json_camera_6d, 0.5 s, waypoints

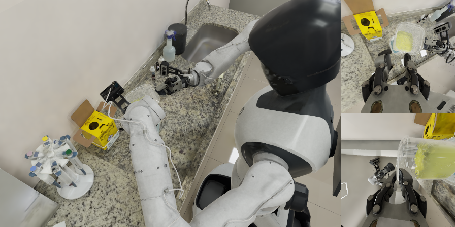R -58 -101 943, -86 34 -37, -8 63 77, 6. L -135 -14 796, -26 -11 96, 72 -68 12, 31. Camera 996, 0 -60 -80
{"right": {"position": [-0.058, -0.101, 0.943], "rotation": [-0.497, -0.694, 0.521, -0.081, 0.635, 0.769], "gripper": 0.006}, "left": {"position": [-0.135, -0.014, 0.796], "rotation": [-0.643, -0.723, -0.255, 0.721, -0.683, 0.119], "gripper": 0.031}}

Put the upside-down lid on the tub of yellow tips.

{"right": {"position": [-0.057, -0.093, 0.958], "rotation": [-0.491, -0.695, 0.525, -0.073, 0.633, 0.770], "gripper": 0.000}, "left": {"position": [-0.135, -0.014, 0.796], "rotation": [-0.643, -0.723, -0.254, 0.721, -0.683, 0.119], "gripper": 0.031}}
